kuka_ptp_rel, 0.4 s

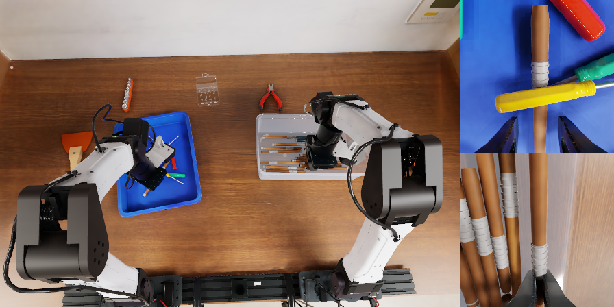R joints 3 119 81 -66 -1 94, 317 -231 29, -26 1 -97, -97 2 26, 7. L joints -1 101 57 -42 1 33, 297 244 16, 1 -2 -100, -55 -83 1, 29. Camera 67 30 794, 37 -2 -93, -3 -100 1

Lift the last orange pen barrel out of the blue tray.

R: PTP_REL {A1 -0.10, A2 -0.29, A3 -0.73, A4 0.42, A5 0.07, A6 -0.09}
R: GRIP(18.1)
L: PTP_REL {A1 -0.13, A2 0.18, A3 0.23, A4 -0.04, A5 0.09, A6 -0.24}
L: GRIP(0.0)
